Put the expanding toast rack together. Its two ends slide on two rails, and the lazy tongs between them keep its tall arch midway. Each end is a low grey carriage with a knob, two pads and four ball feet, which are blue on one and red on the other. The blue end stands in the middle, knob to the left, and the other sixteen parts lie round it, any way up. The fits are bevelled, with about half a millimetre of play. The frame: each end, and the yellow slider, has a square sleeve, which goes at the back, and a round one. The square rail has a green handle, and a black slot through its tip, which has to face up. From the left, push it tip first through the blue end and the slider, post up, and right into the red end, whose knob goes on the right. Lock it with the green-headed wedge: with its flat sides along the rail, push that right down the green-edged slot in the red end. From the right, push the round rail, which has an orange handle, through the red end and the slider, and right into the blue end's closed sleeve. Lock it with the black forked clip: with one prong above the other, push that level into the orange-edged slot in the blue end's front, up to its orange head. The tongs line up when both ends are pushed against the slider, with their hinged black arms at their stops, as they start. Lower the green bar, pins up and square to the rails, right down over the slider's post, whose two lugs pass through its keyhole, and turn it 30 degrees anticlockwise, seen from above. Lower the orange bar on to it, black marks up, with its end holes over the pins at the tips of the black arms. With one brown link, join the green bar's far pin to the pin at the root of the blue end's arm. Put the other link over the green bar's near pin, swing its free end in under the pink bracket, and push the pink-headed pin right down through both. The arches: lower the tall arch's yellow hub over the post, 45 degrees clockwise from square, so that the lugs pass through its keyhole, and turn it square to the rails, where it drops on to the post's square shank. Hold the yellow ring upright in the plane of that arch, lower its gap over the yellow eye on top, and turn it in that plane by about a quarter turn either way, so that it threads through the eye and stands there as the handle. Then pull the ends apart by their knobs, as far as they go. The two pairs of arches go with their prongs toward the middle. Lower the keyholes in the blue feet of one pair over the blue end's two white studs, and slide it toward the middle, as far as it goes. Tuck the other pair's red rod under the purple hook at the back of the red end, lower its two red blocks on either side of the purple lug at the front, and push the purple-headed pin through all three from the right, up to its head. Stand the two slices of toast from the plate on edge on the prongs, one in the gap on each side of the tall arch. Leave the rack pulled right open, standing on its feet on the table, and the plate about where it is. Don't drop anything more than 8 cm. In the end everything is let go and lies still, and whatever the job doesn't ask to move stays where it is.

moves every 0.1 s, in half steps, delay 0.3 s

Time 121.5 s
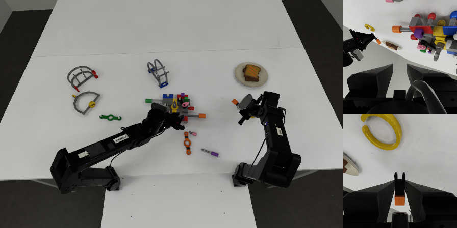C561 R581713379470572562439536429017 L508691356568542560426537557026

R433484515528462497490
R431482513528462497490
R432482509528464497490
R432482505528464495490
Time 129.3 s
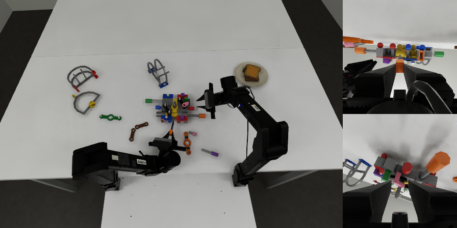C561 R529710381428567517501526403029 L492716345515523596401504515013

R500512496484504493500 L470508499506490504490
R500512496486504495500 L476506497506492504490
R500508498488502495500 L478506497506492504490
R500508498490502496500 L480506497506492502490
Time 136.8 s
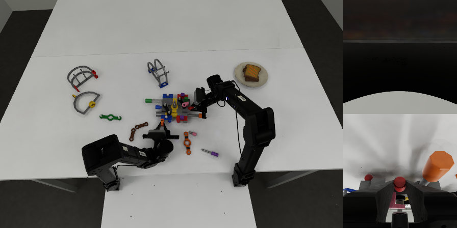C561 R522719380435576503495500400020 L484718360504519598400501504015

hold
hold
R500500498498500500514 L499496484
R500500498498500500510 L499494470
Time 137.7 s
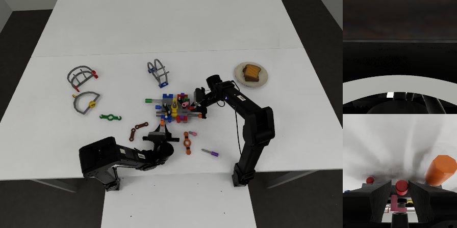C561 R523720380437577503495500400029 L485717355506519598400501506023

R506484492 L494498496
R506482492 L496498500
R508480492 L496498500
R510480492 L496498500
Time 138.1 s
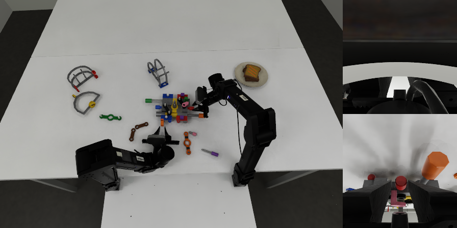C561 R525718380437578503495500400029 L485717352506520598400500506023

R508480492 L496498500
R504484492
R500490492
R498492494
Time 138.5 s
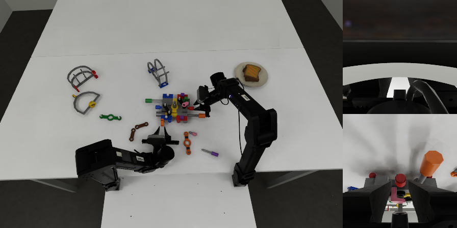C561 R527715380437577503495500400029 L484716353505519598400501505023

R498492494
R498492494
R498494494
R498494496
R500496498
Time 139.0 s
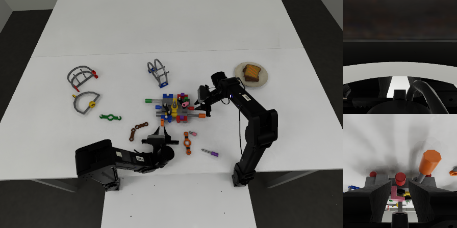C561 R527715380436577503495499400029 L484716352505519598400501505023

hold
hold
hold
hold
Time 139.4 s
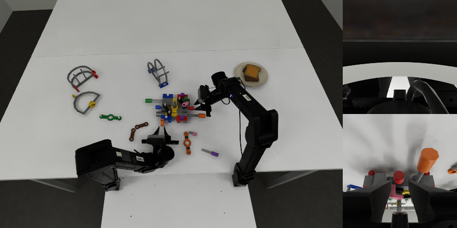C561 R527714379436577502495499400029 L484716352505519598400501505023

R514490501498510498500 L501496472498498500500
R530480501496522496500 L501492444496496500500
R546474502494534496500 L492482468490486502500
R552476501490540494500 L478478503484478501500
R554478499490542494500 L468480537480474499500
R552478497490542496500 L465486554478474499500
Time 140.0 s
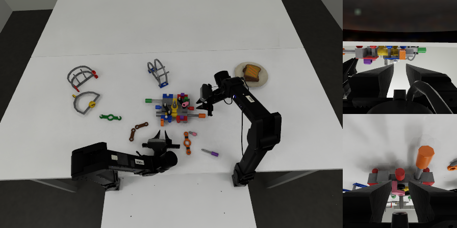C561 R533709379437577510482498402029 L485713346501523597400501500023

R552480497490544496500 L465488558476474497500
R552480497492544498500 L463488556476476497500
R552480493492544498500 L456488550476476497500
R552480493492544498500 L452486548476476495500
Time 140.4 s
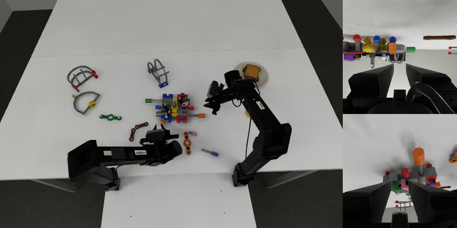C561 R542703378443579522457494410029 L478708357484535592402503481023

R551482490494542500500 L448484542476474493500
R551484490494542500500 L444486535476474491500
R549482490494544502500 L439488529478474491500
R549482488496544502500 L435490525478474491500
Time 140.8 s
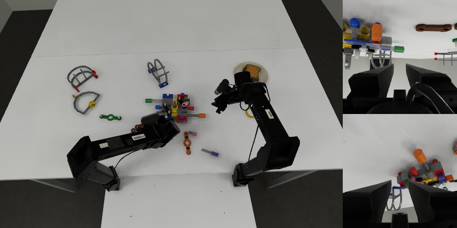C561 R550699376449579533438492422029 L470705366472547584406504466023

R549484486496544502500 L433496523479472489500
R549486484496544504500 L433502521477470487500
R547486484498544504500 L431514517477470485500
R547486484498544504500 L431520513479470485500
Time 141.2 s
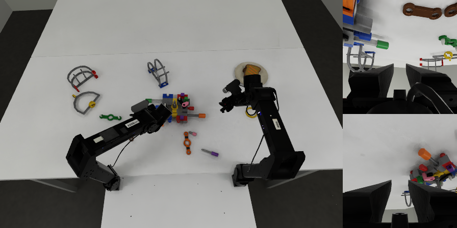C561 R558695373457579543420489441029 L458702372461559571414505448023

R547486482500544506500 L433528509481468485500
R547488482500544506500 L435530509483468483500
R545486480500544506500 L436532505483468483500
R543488480500544506500 L436530501483468481500
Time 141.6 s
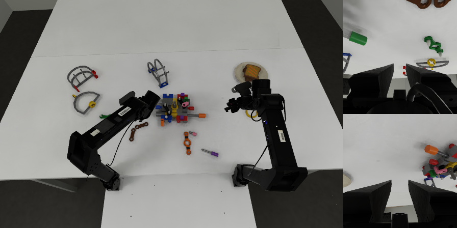C561 R566691369466578553408485464029 L444704375454571553428505431023

R541490480502540506500 L436530495483466481500
R539492482502536506500 L436528493485466479500
R524496491502524504500 L440528491485466479500
R512500499500512500500 L444526489487466481500
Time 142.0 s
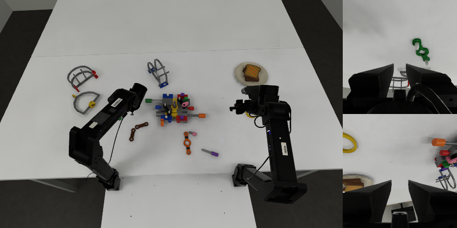C561 R573689365477576560403480488029 L431710376453581535446505416023

R508500504500506498500 L466518490491478488500
R508500504 L472514491492482490500
R508498504 L472512491493482488500
R508498504 L469512488493480488500
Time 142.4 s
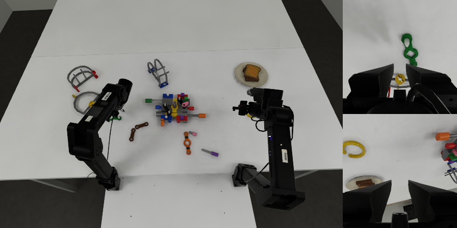C561 R575688363480576562403477496029 L420714374457588519466503406023

R506498504 L476510491494484492500
R504498502 L484510493494488492500
L484508493494490494500
L484506493494490494500
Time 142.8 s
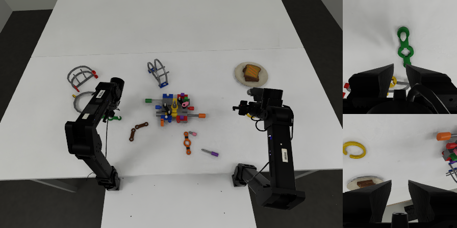C561 R576688363481576562403478497029 L415716373461591513476503403023

L486506491494490494500
L486508491496490494500
L486508491496490494500
L492506496496494496500
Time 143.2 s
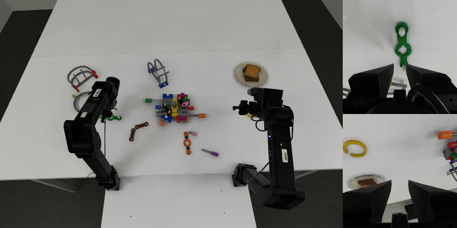C561 R576688364481575563403478497029 L413717373463593508483502402023

L498504496
hold
hold
hold
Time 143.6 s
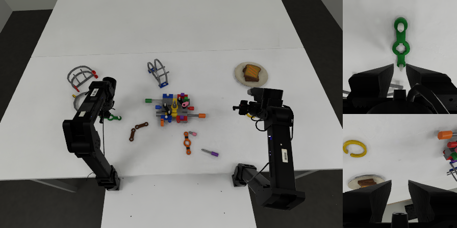C561 R576688364481575563403478497029 L411718372465594506487502401023

L496514500
L490528500
L488532499
L490526504
L492522504
